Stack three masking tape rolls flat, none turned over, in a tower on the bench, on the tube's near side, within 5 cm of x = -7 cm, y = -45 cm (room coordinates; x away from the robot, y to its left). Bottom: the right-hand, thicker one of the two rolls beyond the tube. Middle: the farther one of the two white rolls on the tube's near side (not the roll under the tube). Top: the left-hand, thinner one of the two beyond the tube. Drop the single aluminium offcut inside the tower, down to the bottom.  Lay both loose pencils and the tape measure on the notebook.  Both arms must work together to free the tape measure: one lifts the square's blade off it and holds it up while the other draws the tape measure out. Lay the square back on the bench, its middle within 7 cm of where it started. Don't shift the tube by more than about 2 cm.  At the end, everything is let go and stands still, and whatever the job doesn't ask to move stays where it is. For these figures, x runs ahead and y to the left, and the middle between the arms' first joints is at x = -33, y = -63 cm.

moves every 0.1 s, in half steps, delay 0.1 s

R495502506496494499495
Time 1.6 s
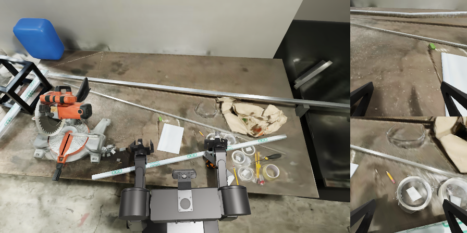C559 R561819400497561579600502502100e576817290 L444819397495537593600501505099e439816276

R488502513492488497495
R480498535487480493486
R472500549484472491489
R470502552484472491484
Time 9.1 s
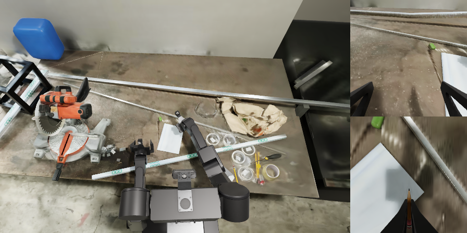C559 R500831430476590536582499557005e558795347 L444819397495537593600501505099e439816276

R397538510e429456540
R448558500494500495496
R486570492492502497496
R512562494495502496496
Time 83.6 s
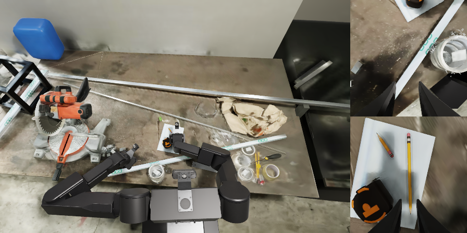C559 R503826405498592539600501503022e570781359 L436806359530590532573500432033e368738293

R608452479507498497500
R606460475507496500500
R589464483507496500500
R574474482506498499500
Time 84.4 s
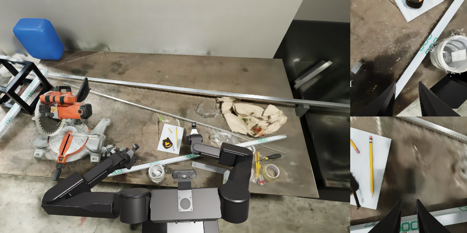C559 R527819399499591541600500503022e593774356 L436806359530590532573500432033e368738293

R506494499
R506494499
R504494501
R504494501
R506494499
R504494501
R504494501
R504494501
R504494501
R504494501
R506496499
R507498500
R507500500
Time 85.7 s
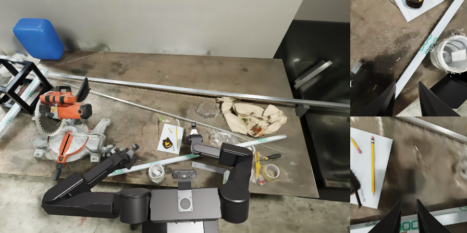C559 R527819399498591542600500504022e593774356 L436806359530590532573500432033e368738293

R506500502
R506500502
R506500502
R504500501
R504500501
R504500501
R504500501
R504500501
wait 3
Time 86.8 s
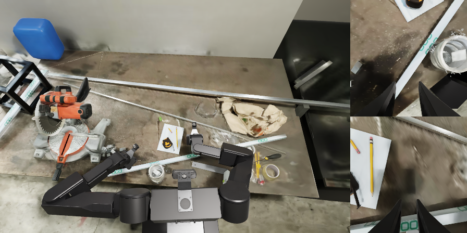C559 R528819399499591542600500503022e593774356 L436806359530590532573500432033e368738293

hold
hold
hold
hold
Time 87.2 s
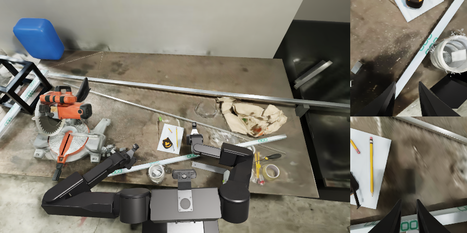C559 R528819399499591542600500503022e593774356 L436806359530590532573500432033e368738293

hold
hold
hold
hold
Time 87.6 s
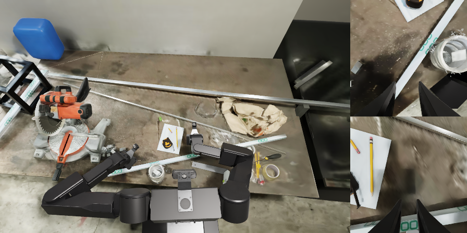C559 R528819399499591542600500503022e593774356 L436806359530590532573500432033e368738293

hold
hold
hold
hold
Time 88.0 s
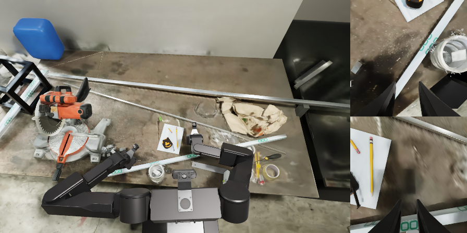C559 R528819399499591542600500503022e593774356 L436806359530590532573500432033e368738293

done
